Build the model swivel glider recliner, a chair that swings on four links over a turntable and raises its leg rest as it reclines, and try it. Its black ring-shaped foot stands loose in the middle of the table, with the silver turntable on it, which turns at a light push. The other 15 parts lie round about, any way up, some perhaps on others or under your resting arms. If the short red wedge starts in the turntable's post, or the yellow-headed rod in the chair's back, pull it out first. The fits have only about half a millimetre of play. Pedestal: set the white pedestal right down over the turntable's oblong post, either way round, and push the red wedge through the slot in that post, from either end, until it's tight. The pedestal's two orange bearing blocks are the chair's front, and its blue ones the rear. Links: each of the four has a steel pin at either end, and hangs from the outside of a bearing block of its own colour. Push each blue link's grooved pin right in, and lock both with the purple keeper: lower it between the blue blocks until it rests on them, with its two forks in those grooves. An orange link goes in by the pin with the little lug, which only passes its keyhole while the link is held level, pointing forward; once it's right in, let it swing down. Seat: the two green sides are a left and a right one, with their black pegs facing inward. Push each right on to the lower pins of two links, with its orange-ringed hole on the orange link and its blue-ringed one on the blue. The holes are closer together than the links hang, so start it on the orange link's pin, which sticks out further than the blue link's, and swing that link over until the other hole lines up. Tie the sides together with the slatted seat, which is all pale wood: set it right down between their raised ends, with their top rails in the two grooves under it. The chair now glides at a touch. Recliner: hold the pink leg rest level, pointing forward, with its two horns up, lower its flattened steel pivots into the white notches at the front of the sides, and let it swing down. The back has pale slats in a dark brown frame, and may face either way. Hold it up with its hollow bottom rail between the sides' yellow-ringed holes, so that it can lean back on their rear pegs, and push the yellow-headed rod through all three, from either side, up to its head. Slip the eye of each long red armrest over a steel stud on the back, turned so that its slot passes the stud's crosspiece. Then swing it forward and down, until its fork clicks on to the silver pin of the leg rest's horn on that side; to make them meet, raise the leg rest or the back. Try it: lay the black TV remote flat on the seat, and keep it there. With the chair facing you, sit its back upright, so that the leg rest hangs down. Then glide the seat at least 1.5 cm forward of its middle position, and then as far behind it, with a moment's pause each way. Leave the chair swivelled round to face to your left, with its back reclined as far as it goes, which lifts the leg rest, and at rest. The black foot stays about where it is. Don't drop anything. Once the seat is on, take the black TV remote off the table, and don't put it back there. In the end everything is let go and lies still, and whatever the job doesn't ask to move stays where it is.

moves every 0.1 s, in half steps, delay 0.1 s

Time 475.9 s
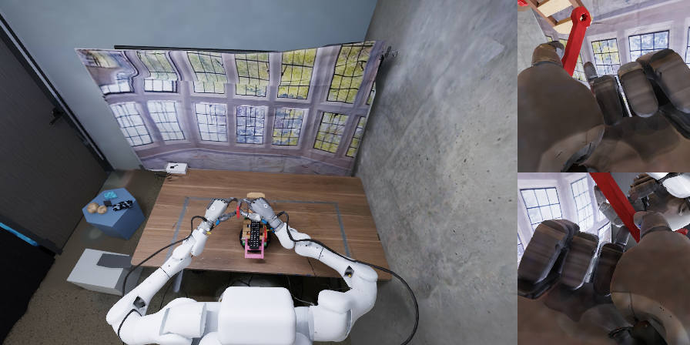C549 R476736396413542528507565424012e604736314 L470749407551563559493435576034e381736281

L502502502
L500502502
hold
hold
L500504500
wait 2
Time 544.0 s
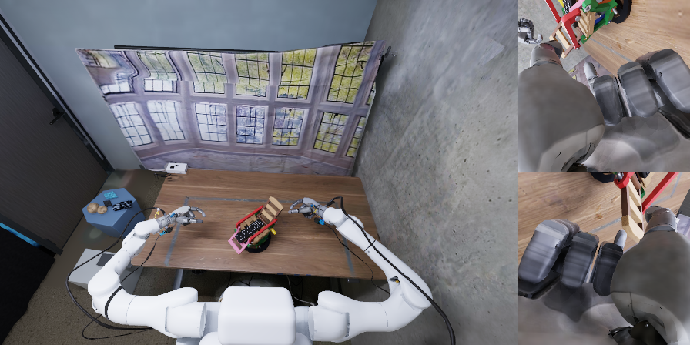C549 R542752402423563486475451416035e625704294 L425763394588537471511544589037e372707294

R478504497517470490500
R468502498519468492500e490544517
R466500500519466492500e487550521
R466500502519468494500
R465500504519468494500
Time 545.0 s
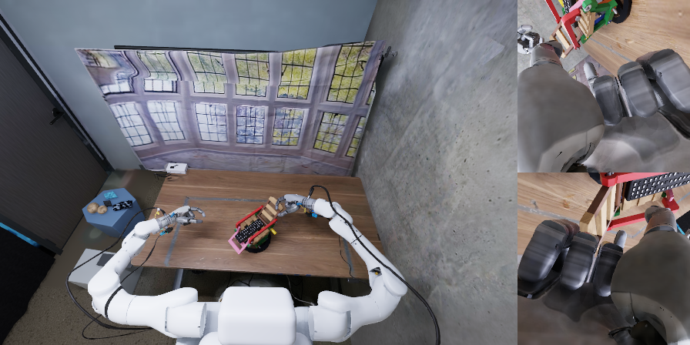C549 R525754401447580473521481404035e617720306 L425763394588537471511544589037e372707294

R448506514521466490500
R438510517519468492500
R431512520519470492500
R454510513511480495500
R454510513511482495500
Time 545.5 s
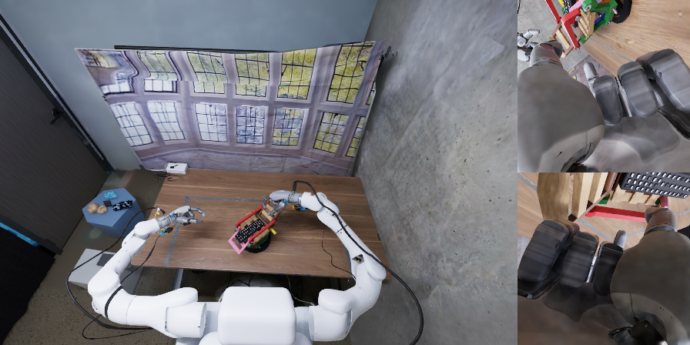C549 R509757404461588474548495412035e605726321 L425763394588537471511544589037e372707294

R447518522513478493500
R438518517513476493500
R446522516511482493500
R456522513509486495500
R461522507506488497500
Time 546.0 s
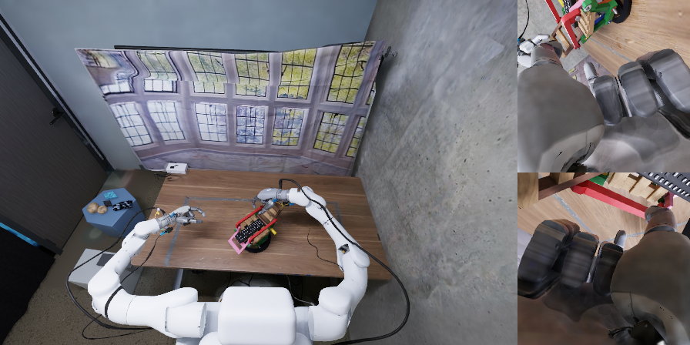C549 R496762408469592478561501421035e595727330 L425763394588537471511544589037e372707294

R471518509506490497500
R477516507504492497500
R485510506502496498500
R492510501
R498514500
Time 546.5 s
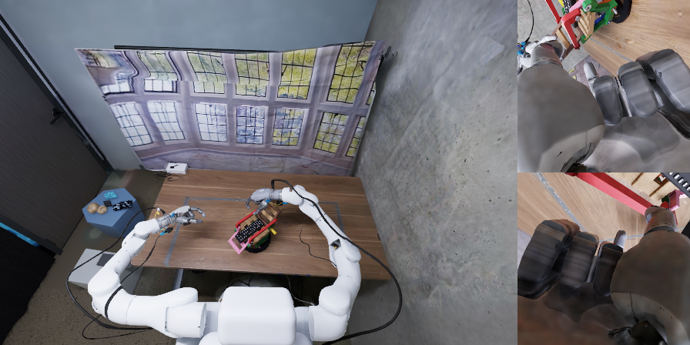C549 R491765409472594479565503424035e589728334 L425763394588537471511544589037e372707294

R496516498
R497520496
R497518496
R498518496
R498512498
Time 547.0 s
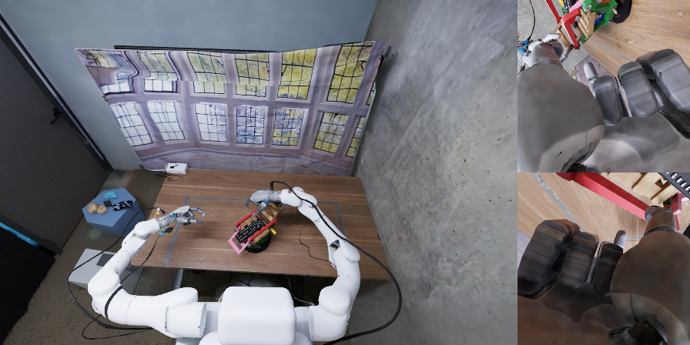C549 R490768409472594479565503424035e588729334 L425763394588537471511544589037e372707294

R500508498
R500504498
R502504498
R502504500
R502504500
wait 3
R500512500
R498520498498498498500
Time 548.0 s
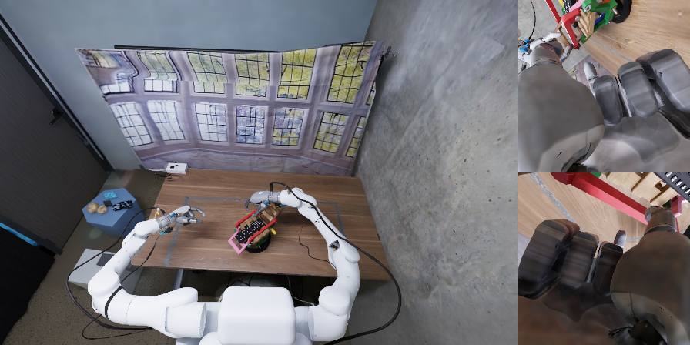C549 R490769409472594479566503425035e588729334 L425763394588537471511544589037e372707294

R496522498
R496518498
R498512500
R496512500
R494514497
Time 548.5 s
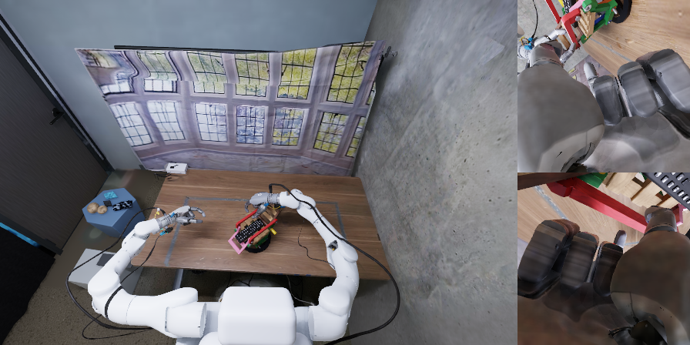C549 R489773408473594478566501425035e587730334 L425763394588537471511544589037e372707294

R495514495
R497508496
R498504498
R500500500498500500463
R498500500498500500463
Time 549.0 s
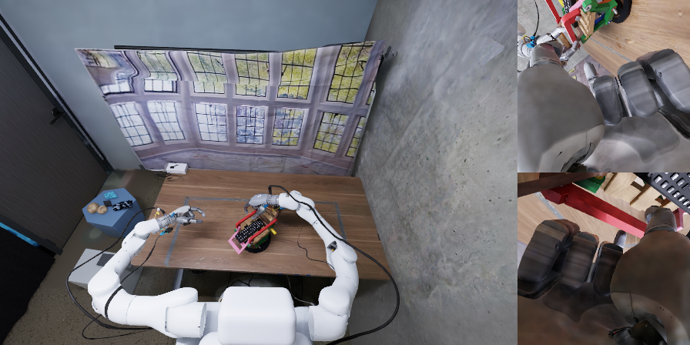C549 R489776408473594478566501425023e586731334 L425763394588537471511544589037e372707294

R498498500500500500491
R500498502500500500493
R500498502500500500493
R500498502500500500493
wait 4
R508500503500514500493
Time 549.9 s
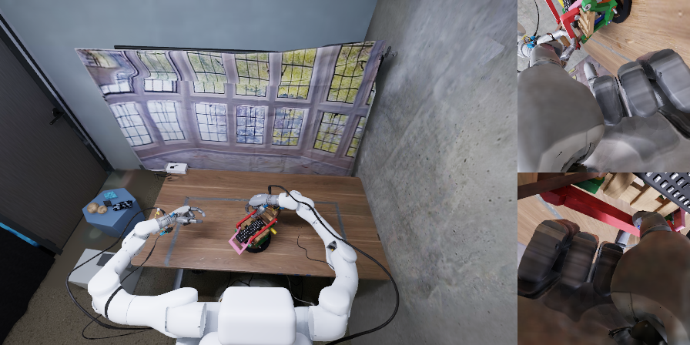C549 R489776408473594477566501425009e588731332 L425763394588537471511544589037e372707294

R513500506500528500493
R520502504500534500493
R518502502502534500493
R518502500502534500493
R518502500500534500493
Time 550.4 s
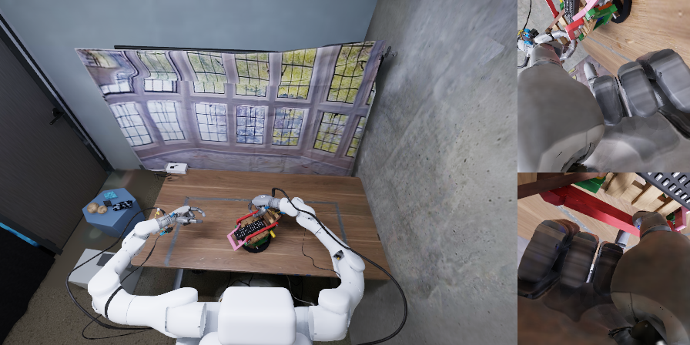C549 R492776410469594485546501411009e594735325 L425763394588537471511544589037e372707294

R518500498500534500493
R518500498500536500493
R512500497500522500493
R511500495500518500493
R514502500500524500493
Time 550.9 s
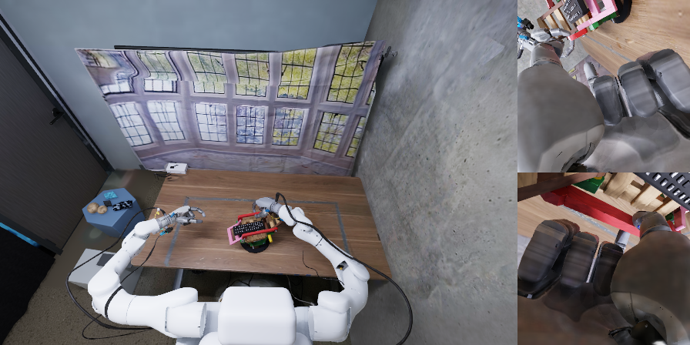C549 R496776410466594493520500402009e597740318 L425763394588537471511544589037e372707294

R512502497500522500493
R513502495500522500493
R513500495500526500493
R509502495500522500493
R502502496502510500493
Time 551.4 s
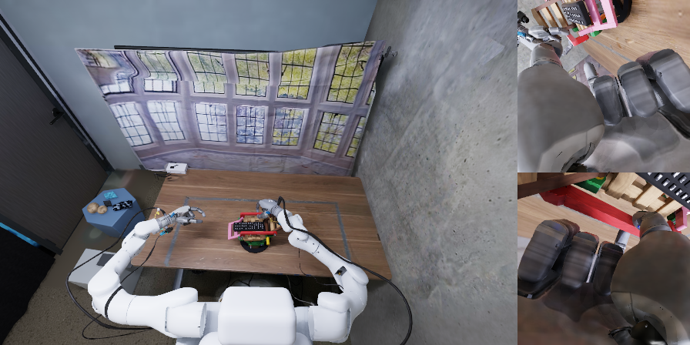C549 R499776410466594500501500400009e597743315 L425763394588537471511544589037e372707294

hold
hold
hold
hold
R500500498500500500529
R500500498500500500529
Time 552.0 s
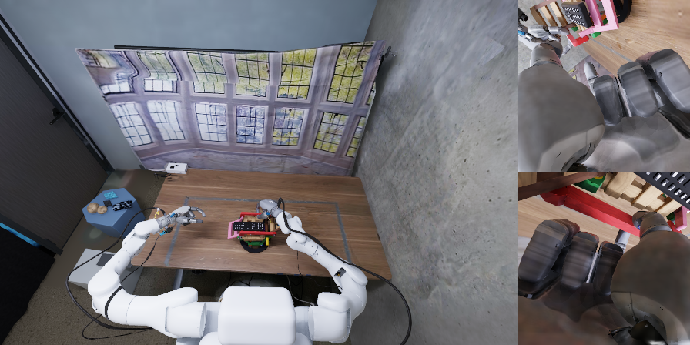C549 R499776410465594502498501400013e596744314 L425763394588537471511544589037e372707294

R500500500500500500521
hold
hold
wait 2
R512470499
R522440499
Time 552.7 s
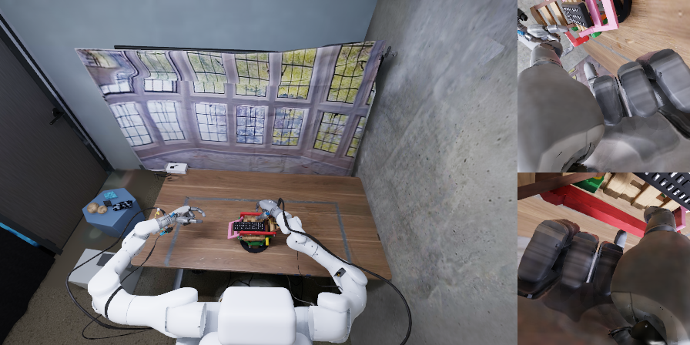C549 R500775409466594501498500400033e597743314 L425763394588537471511544589037e372707294

R537402496499502506500
R545386491495504511500
R560386485491510521500
R569392478489512527500
R574428473489514527500
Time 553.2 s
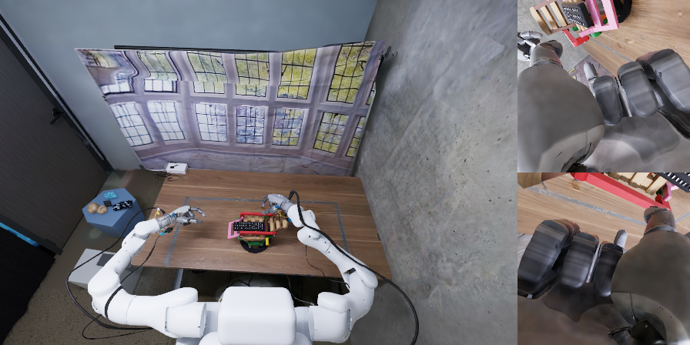C549 R511752404453588494495491401033e604738311 L425763394588537471511544589037e372707294

R574454475491516523500
R564474473489514521500
R564488473490516519500
R568498470490518519500
R566506468490518519500
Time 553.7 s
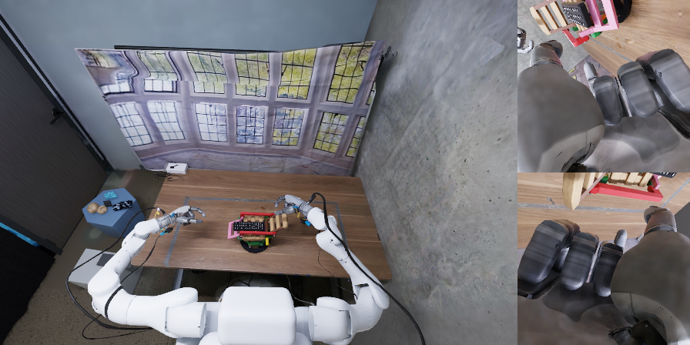C549 R525746398439579494486481403033e610740297 L425763394588537471511544589037e372707294

R566512470492518519500
R566518468492518517500
R567524466490520517500
R543516475493512511500
R541524477495512507500
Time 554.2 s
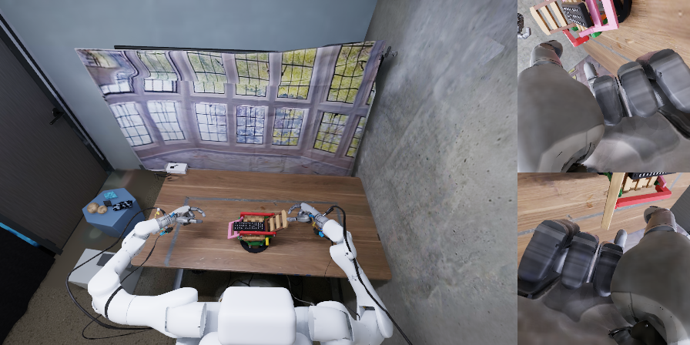C549 R541750390427568498474470408033e608747277 L425763394588537471511544589037e372707294

R547532473495514507500
R556542468493516511500
R539528478495512507500
R534538482498510504500
R534550482498510504500
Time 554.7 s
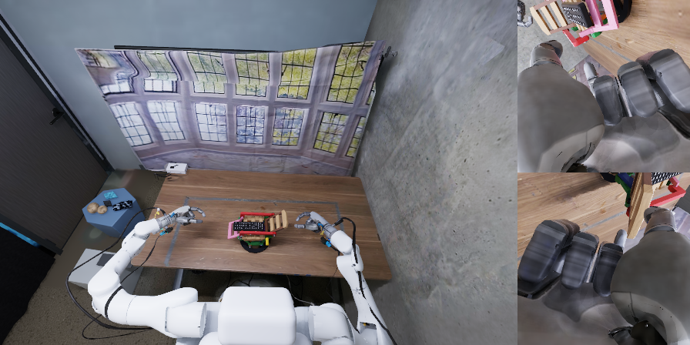C549 R550756385423564504467466412033e605750264 L425763394588537471511544589037e372707294

R537562478495510505500
R528546483496508503500
R522538486498506504500
R519534490500506502500
R519534490498506502500
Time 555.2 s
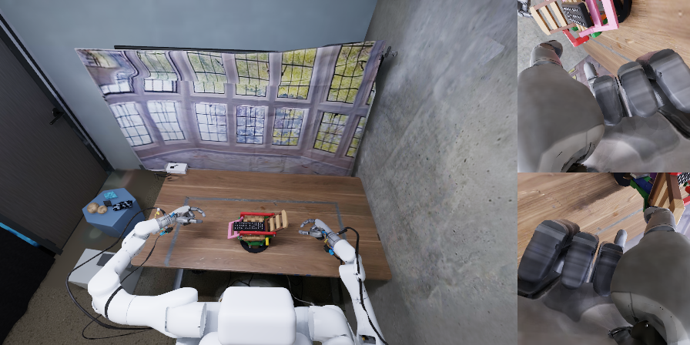C549 R558768382422562508462463415033e601752254 L425763394588537471511544589037e372707294

R513528490
R511520493498504502500
R511518495
R508514497
R508514497500502502500
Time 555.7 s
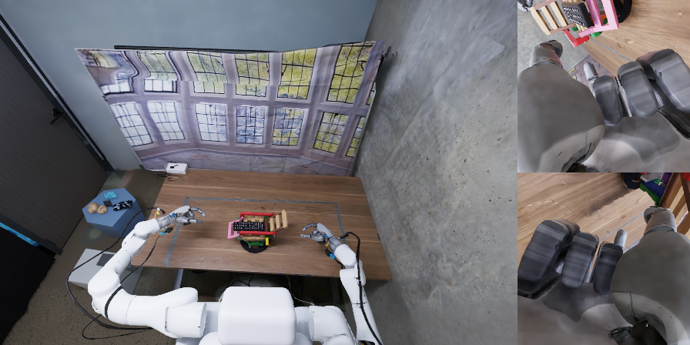C549 R560773380422562509460462417033e599752250 L425763394588537471511544589037e372707294

R506512497
R507512495500504502500
R506508497
R502504498
hold
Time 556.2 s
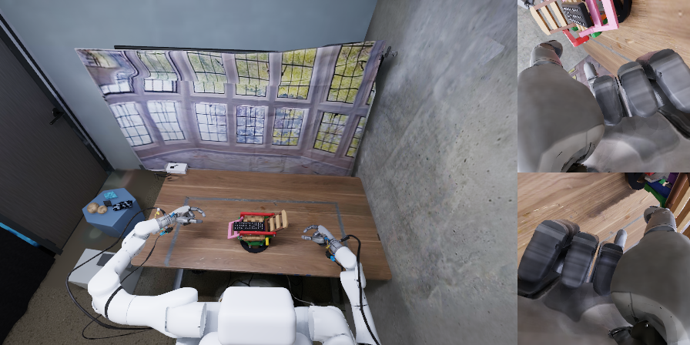C549 R561776379421561510459461418033e598752248 L425763394588537471511544589037e372707294

hold
hold
R505494489509488491465 L525500509508500503500
R511490477516476484465 L550502518515498508500
R517494474516476482492 L572500519521498509500
R519496478514480484500 L576502519521498507500
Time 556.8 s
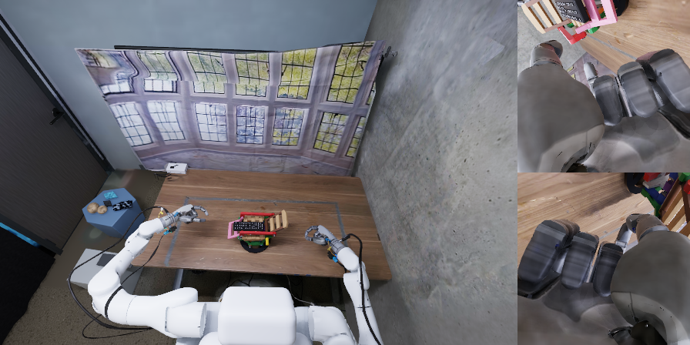C549 R563774376425566507467472410000e600750246 L432764398587544477507536593037e373708294

R515496480512480485500 L574502519521498507500
R510496481512480487500 L576502519521498507500
R510496481512482485500 L578502519521496507500
R508496483512482485500 L578502519521496507500
R506496485514480488500 L578502517519498506500
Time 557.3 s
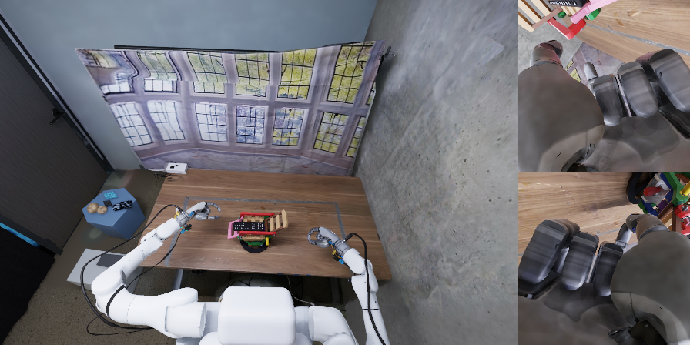C549 R565772372433574503480486403000e603746244 L449765404584554490500518598037e374711296

R504498484514480488500 L578502519521498507500
R504500484512482485500 L578500521521498507500e513542510
R498498486512482485500 L577510513516498504500e517548510
R495498487514480486500 L576526507510498501500
R495500489514480488500 L572536501506500503500
